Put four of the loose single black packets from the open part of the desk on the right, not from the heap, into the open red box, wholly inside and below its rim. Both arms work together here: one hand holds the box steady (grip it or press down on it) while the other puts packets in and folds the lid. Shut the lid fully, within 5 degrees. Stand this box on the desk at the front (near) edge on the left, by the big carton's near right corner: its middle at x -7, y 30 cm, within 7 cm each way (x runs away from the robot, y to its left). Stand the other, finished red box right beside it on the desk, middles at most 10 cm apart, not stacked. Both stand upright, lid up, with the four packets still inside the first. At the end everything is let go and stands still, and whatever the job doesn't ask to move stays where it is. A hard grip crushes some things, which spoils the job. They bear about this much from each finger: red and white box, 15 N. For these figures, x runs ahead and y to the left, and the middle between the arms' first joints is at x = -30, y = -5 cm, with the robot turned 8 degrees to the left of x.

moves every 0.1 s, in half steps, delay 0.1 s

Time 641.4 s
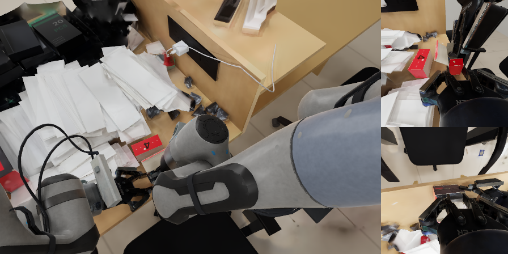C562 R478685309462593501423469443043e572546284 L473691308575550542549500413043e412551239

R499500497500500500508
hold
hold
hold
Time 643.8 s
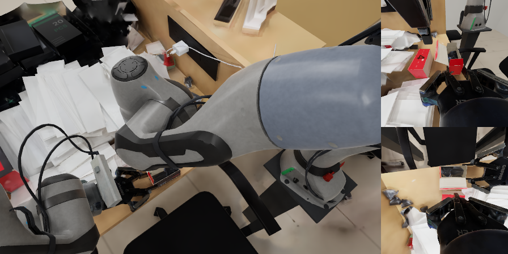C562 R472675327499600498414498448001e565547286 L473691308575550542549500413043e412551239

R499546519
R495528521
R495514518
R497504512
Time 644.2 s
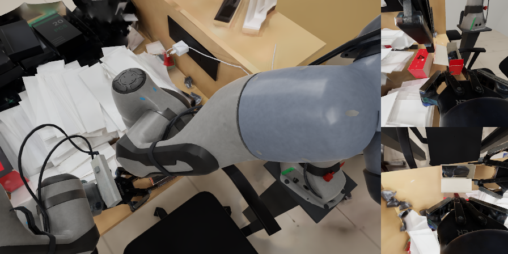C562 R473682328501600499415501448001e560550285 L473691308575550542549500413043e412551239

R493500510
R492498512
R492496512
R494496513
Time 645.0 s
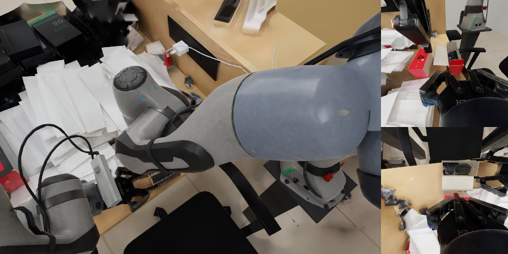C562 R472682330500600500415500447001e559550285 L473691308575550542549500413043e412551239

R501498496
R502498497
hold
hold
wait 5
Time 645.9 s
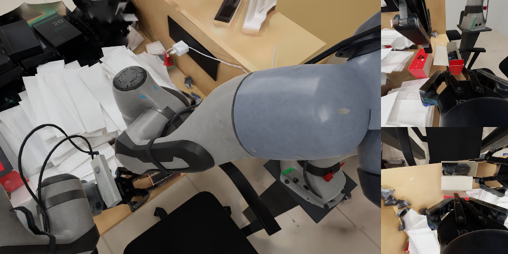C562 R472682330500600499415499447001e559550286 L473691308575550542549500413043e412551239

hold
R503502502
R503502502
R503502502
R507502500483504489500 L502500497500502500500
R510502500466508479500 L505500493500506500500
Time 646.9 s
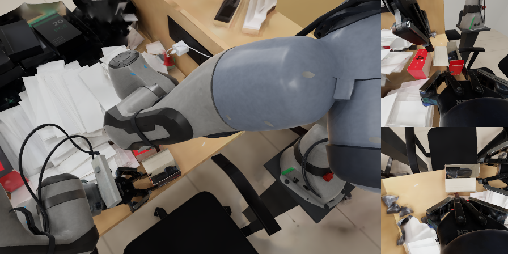C562 R476683331511597480413500451001e553550293 L473691308576550541547501412043e412551239

R489496485480500491500 L507500490498506499500
R490500483490498493500 L504500491
R492510483495498494500 L504500491
R495516482495498494500 L504500491
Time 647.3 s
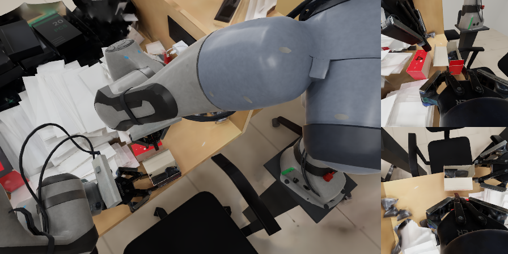C562 R475682330514594470412498453001e549551297 L474691307576551540546501411043e412551239

R499524484495498494500 L503500492
R500528490495498494500 L503500495
R500532493495498494500 L502500497
R502534494496498492500
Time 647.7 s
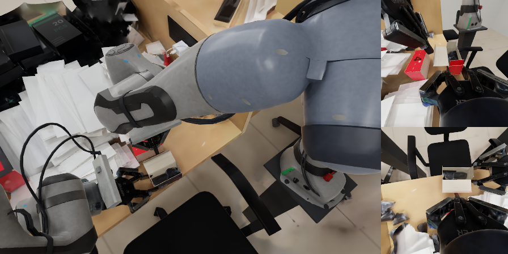C562 R475683327515593468412497453001e548551298 L474691307577551538544501410043e412551239

R499530497497498493500
R497524501499498494500
R497520501500498493500
R497520501502498494500
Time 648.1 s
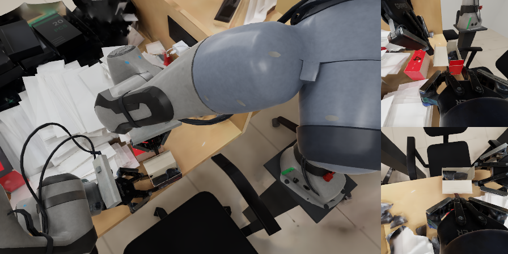C562 R476685327515593466412497453001e547552298 L474691306577551538544500410043e412551239

R497520501502498494500
R497520501502498494500
R497520501502498494500
R499520502
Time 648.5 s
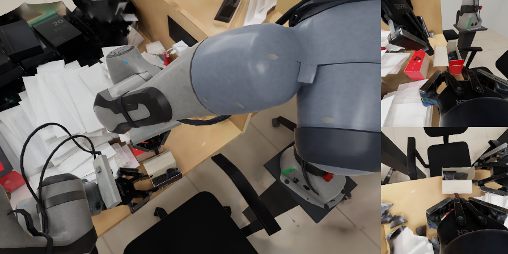C562 R475685327516593466412498453001e546553297 L474691306577551538544500410043e412551239

R500518500
R504514498
hold
R498492503
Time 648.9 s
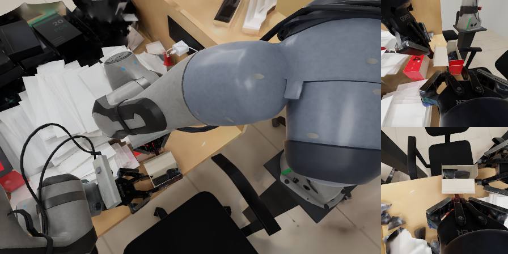C562 R476689326519593467412501452001e544556295 L474691306578550538544499410043e412551239

R495484504
R496484502
R499486502
R503490499
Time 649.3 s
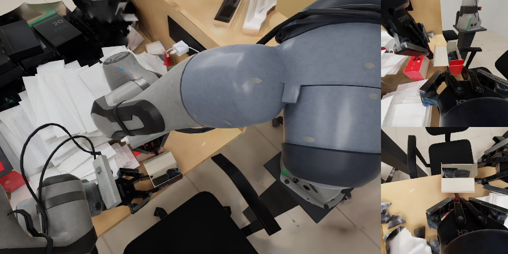C562 R475688327518593467412501452001e544556295 L474691306578550538544499410043e412551239

R502492497
R503494495
R505496496
R505498496
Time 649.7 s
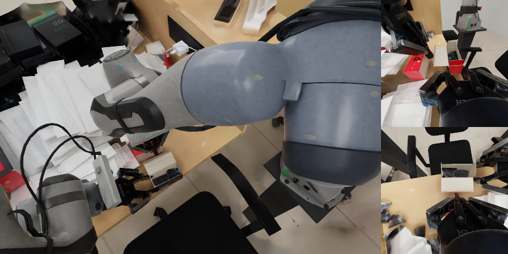C562 R475687327518593467412500452001e544556295 L474691306578550538544500410043e412551239

R507500497
R508502498
R507502500
R507502500
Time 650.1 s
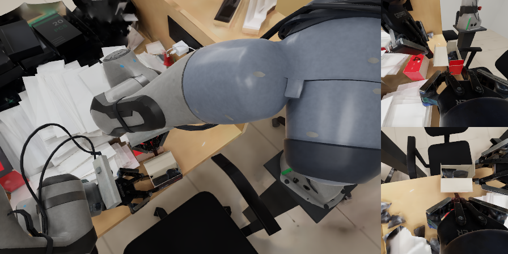C562 R475687327517592466412499452001e544555296 L474691306578550538544500410043e412551239

R504502501
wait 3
R502496497
R505492493500496500500
R507484490503496502500
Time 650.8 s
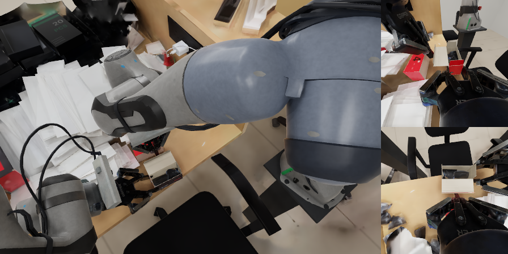C562 R475687326518592466412499452001e545555295 L474691306578550538544500410043e412551239

R507476486507498505500
R511468481519500511500
R514464476530502516500
R519462469537502520500
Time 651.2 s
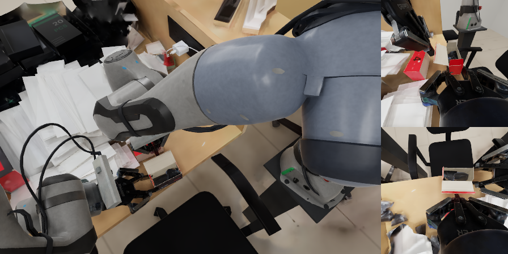C562 R476684326515595472413499450001e550552294 L474691306577550538544500410043e412551239

R524464461540502523500
R526474462535504519500
R524482468529504518500
R520490475523504513500
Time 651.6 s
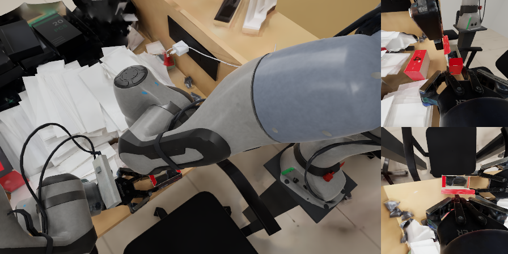C562 R479679319505599490414499450001e565545289 L474691306577550538544500410043e412551239

R516492480518504510500e549502463
R516502477511504505500
R514512473509504504500
R507520478507504505500
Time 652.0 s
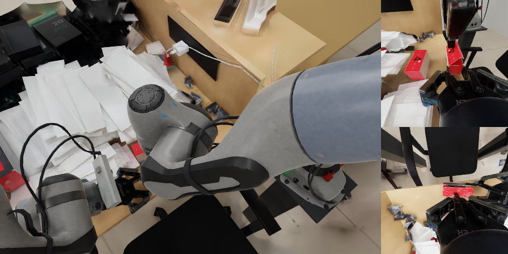C562 R484679313502600496414500449001e573544286 L474691306577550538544500410043e412551239

R501526484507506505500
R496526492504506505500
R489522498504508505500
R485514504504508505500
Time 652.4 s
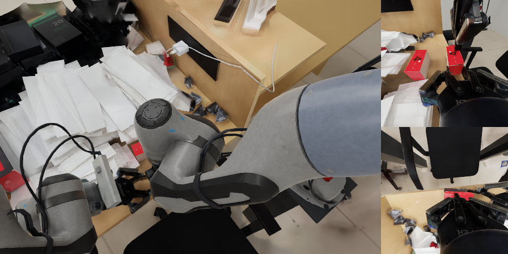C562 R487683309502600498414500448001e574544285 L474691307577550538544500410043e412551239

R482508509504508505500
R480502511504508505500
R480502511504506505500
R480502511504506505500
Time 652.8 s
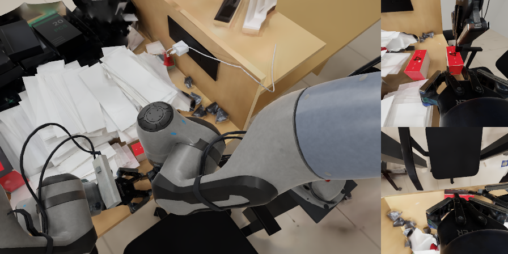C562 R487684308502600498414500449001e574544285 L474691307577550538544500410043e412551239

R480502511504506505500
R483502510505506503500
R486500510
R488498507
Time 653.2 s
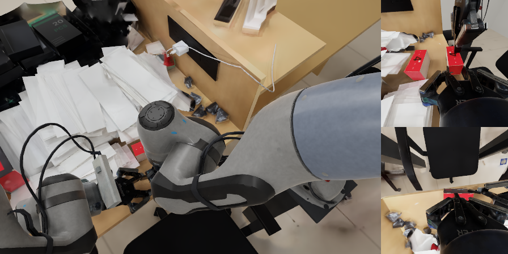C562 R486684309500600498413499451001e573545284 L474691307577550538544500410043e412551239

R491498503
R493498500
hold
hold
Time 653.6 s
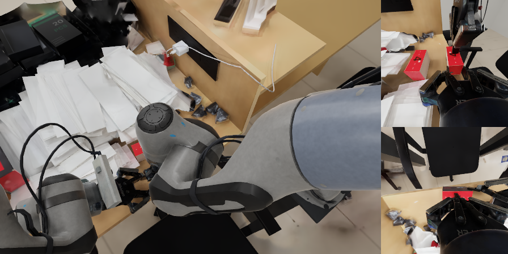C562 R484684310499600501413499451001e573546282 L474691306577550538544500410043e412551239

R502498497
R505498496
R504498498
R502498497
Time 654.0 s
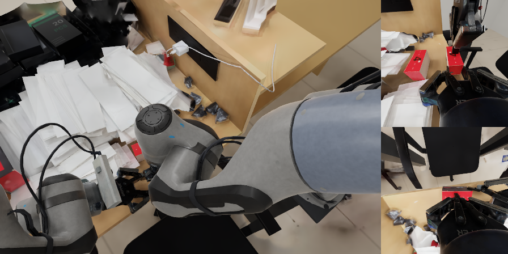C562 R484685310499600501413500451001e573547281 L474691306577550538544500410043e412551239

hold
hold
R515466510498478503500
R526434522500454507500
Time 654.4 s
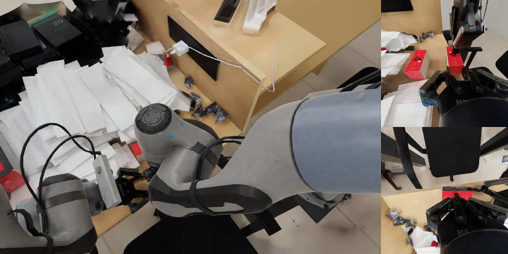C562 R484684310500600501413500451001e574546282 L474691306577550538544500410043e412551239

R536432536500436510540
R546454539499426509540
R547492549500422507540
R538516565503422509540
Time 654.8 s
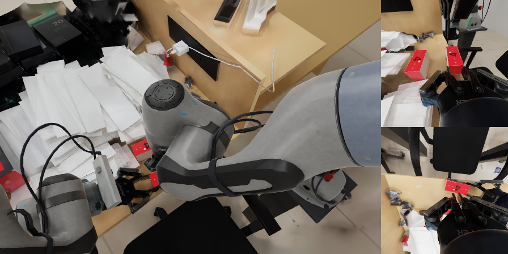C562 R485672316493600501430495429020e583542286 L474691306577550538544500410043e412551239

R531528572503422509532 L498500499500500500525
R525534573503420509519 L498500499500500500525
R522534571503420509506 L505494503489498519524
R520536567503420509500 L511488505479498539510
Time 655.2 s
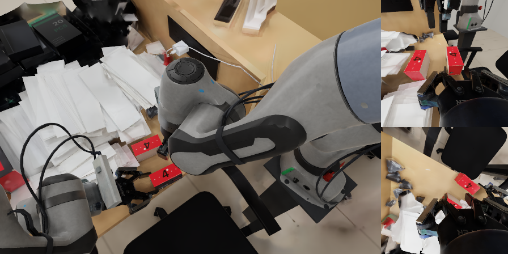C562 R488671329486599500462494408058e584538296 L474692306577551538545500410063e413550239

R518538566503420509500 L521480512472498556500
R519538564503420509500 L530466516470500565500
R518538563505422511500 L526468515474502560500
R516534537504444505500 L518476520483500546500
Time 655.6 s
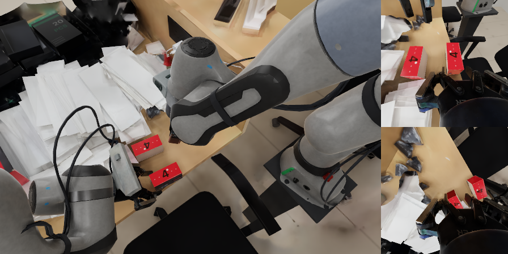C562 R489673341481598495500495400058e582535308 L477691307559575528546497411068e419548235

R514534536503446507500 L506492519487500537500
R510528514502462504500 L501504516487498533500
R506524519503460507500 L500508514486500531500
R503522507502472504500 L499512504486500534500
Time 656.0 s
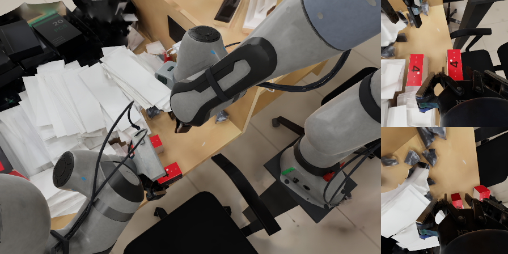C562 R490675349479597492524497403058e580534315 L481688310543588521547498412068e426547232

R501524513501468506500 L504512501483500539500
R501524506499476504500 L503508495484500535500
R502524508499474504500 L506502499482500534500
R503524509499474504500 L505498506481502535500
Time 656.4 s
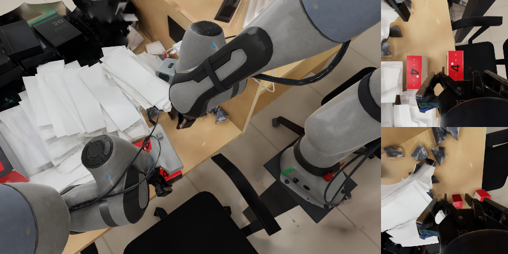C562 R490675352478597491536499407058e579534318 L482691310526596514549499413068e435547229

R502524504499480502500 L502500511483502532500
R502524497499486502500 L499502516485502529500
R502522489498490499500 L494510515491502520500
R503522488498492499500 L488516514494504515500
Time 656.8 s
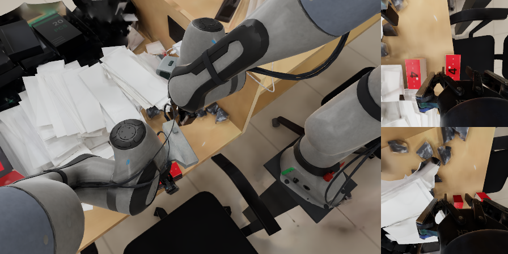C562 R490675355477597489543500410058e579534320 L485689310513599506550499413068e440548227

R505522489498494499500 L484518513497504512500
R505522489498494499500 L483514510498504511500
R504520491 L484510509497504508500
R502516494 L487508508497504508500
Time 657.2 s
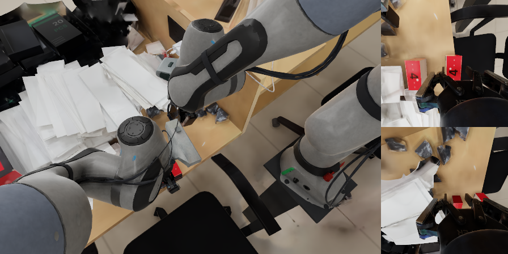C562 R490676354477597488544499410058e578534321 L485690310510599505550499413068e442549228

R502508497 L490506508498502506500
L494506505
L498504503
R502496501
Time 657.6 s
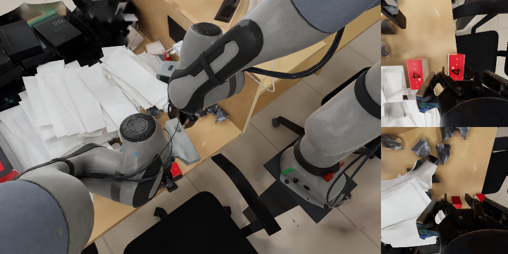C562 R491678353478597487545499411058e577535323 L483691312508600504549500413068e442549228

R503496502
R503496502
R503496502
R503496502
R503496502
R503496502
R503496502
R503498502 L501498498500500500475
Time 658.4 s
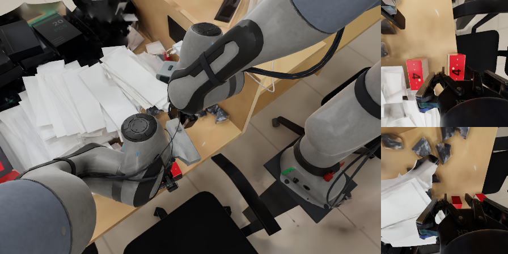C562 R490678353477597487546499411058e577535323 L483691312507600504549500413068e443550228

R503498502 L501498498500500500475
R504500501 L501498498500500500476
R504500501 L501498498500500500493
R506502499
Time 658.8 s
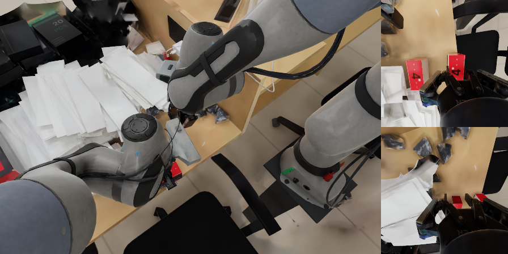C562 R490678353477597488546500411058e577534323 L483691312507600504549500413043e443550228

R506502499
hold
hold
hold
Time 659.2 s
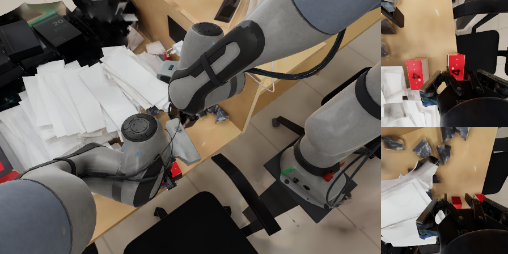C562 R491678353478597488545499411058e577534323 L483691312507600504549500413043e443550228

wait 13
L498488499
L498478499
L498470499
L498466499
L499476497
L499488497
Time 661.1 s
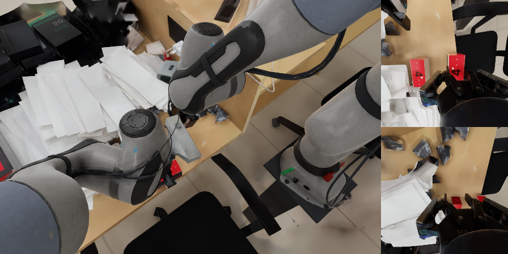C562 R491678353478597488545499411058e577534322 L483687312507600504549500413043e441548227

L501498496
L499504494
L499504494
L498504496
L499504497
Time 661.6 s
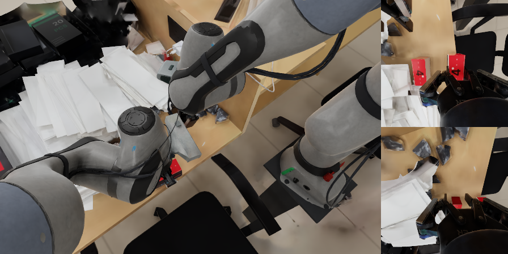C562 R491678353478597488545499411058e577534322 L483685312508600504549500413043e441547226

hold
hold
hold
hold
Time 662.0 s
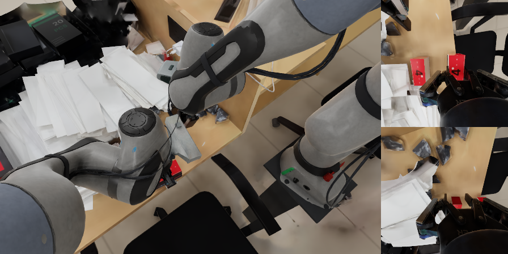C562 R491678353478597488545499411058e577534322 L483686311507600504549500413043e440547226

hold
L461500479
L424500455501498498500
L390498434
L373492420501498498500
L367486414502498497500
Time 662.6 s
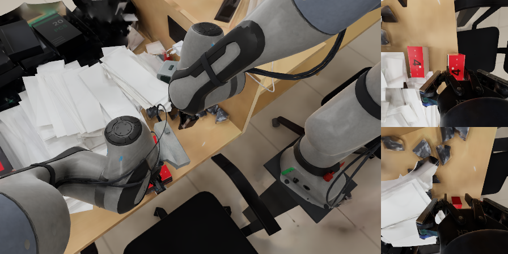C562 R491678353478597488545499411058e577534322 L473688306506600503551500414043e437545223

L370484414
R480494479 L372484415503498495500
R461490459 L375484417
R448488445 L374484422502500497500
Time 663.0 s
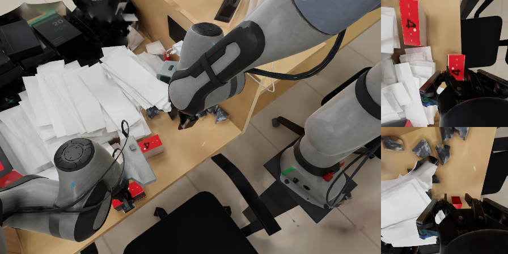C562 R490678352478597488545499411058e577534322 L453688294506600503554500416043e427539216

R441486441 L374484426502500497500
R447490450 L371484434
R455494460 L369484440505500496500
R466500475 L367484446505502496500
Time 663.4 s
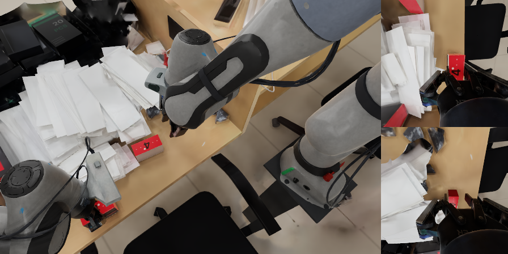C562 R484675344479597489545500411058e577535321 L433688283505600502555499417043e417535208

R476504486 L366484452505502496500
R481506492 L371484458506502495500
R483508493 L375486463508502496500
R483508493 L394490471507502497500
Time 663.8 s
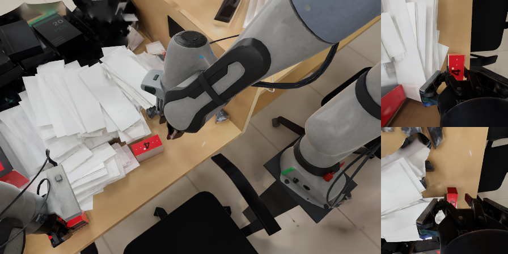C562 R483675343479597490545500411058e577535320 L413688274506600502556498417043e409534201

R483508493 L412494476507502497500
R485508494 L443500488506502499500
R486506495 L463508497506504499500
R491504499 L476514503506504499500
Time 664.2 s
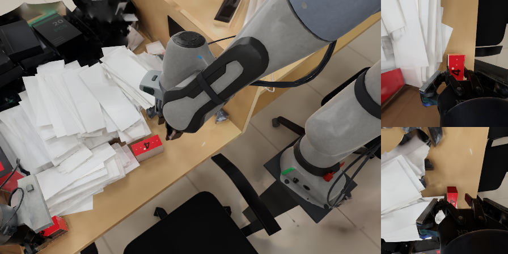C562 R481675342478597488545500411058e576535322 L400689269507600503556498417043e405534198

R496502499 L479520505
L483518508
R502498504 L484514509
R502498504 L485510511
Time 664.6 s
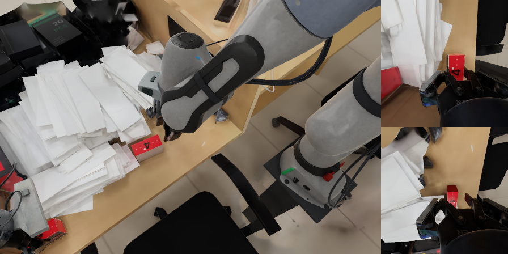C562 R480676341478597487545499411058e575535324 L399690268509600504556498417043e405534199

R502498504 L487504513
R503498502 L487504513
R503498502 L487504513
R503498502 L487504513
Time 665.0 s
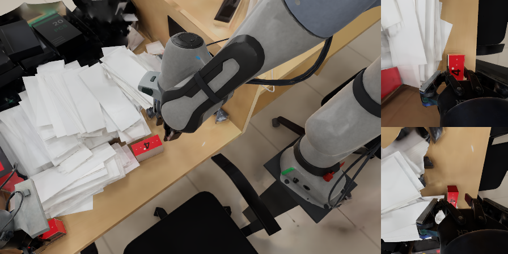C562 R480676342478597487545499411058e575535324 L399691268509600504555499417043e405534200

R503498502 L490504510
L492502509
L493502507
L495502504
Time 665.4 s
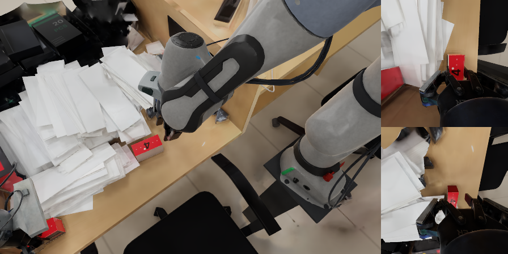C562 R480676342478597488545499411058e575535324 L398691269508600505555500417043e406534201

hold
hold
hold
hold
R497516498500502500506 L501502498499500502511
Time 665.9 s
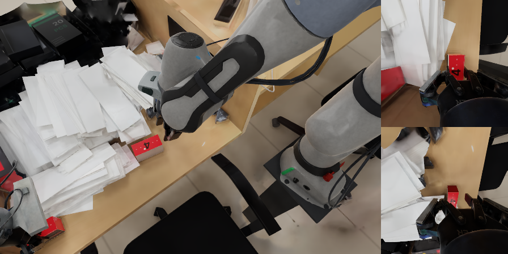C562 R480676342478597488545499411058e575535324 L397691270508600505555500417043e406534202

R489536495500504500506 L501502498499500502511
R486546493500504500506 L501476498499500502511
R485554487 L502448501
R487556484493502500500 L503416502
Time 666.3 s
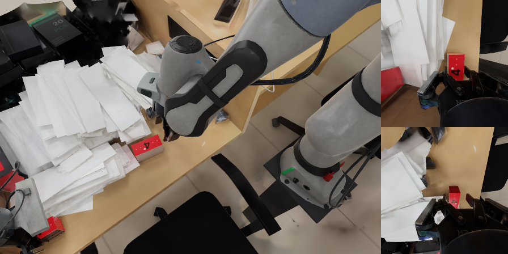C562 R479677343478597491545502411064e573536327 L397692269506600504554500416054e406534201

R486556485492502502500 L506390502503496495500
R486552485492502502500 L508356498506496495500
R483550486493502500500 L508332496506496495500
R481548485494502501500 L504318491508498496500
